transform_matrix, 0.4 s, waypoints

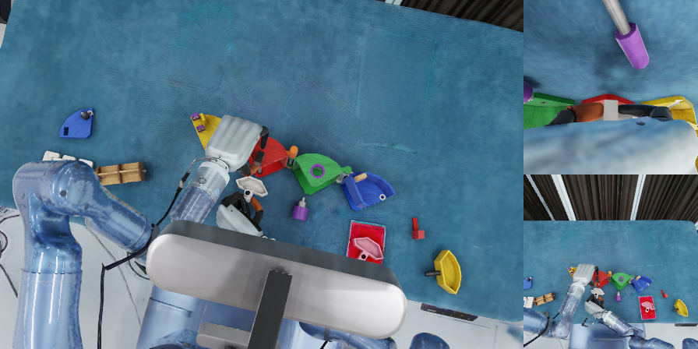R 352 60 39, 77 -10 -63, 11 99 -2, 14, tips 4 103 105, -8 118 132, -13 79 74, -29 85 66, -47 88 59. L 421 50 169, -6 -50 -86, 99 -14 1, 36, tips -1 99 117, 14 133 135, 23 76 92, 36 81 76, 55 87 71. Camera 216 -5 1103, 18 4 -98, 23 -97 0
right matrix: -0.625 0.108 0.773 0.352 0.053 0.994 -0.097 0.060 -0.779 -0.020 -0.627 0.039; gripper: 0.014; thumb: 0.004 0.103 0.105; index: -0.008 0.118 0.132; middle: -0.013 0.079 0.074; ring: -0.029 0.085 0.066; little: -0.047 0.088 0.059
left matrix: 0.125 0.991 -0.056 0.421 0.856 -0.136 -0.499 0.050 -0.502 0.014 -0.865 0.169; gripper: 0.036; thumb: -0.001 0.099 0.117; index: 0.014 0.133 0.135; middle: 0.023 0.076 0.092; ring: 0.036 0.081 0.076; little: 0.055 0.087 0.071

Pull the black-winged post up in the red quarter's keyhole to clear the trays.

right matrix: -0.625 0.108 0.773 0.352 0.052 0.994 -0.097 0.060 -0.779 -0.020 -0.627 0.039; gripper: 0.000
left matrix: 0.124 0.991 -0.052 0.421 0.857 -0.134 -0.497 0.050 -0.499 0.017 -0.866 0.160; gripper: 0.044; thumb: -0.001 0.099 0.116; middle: 0.023 0.076 0.091
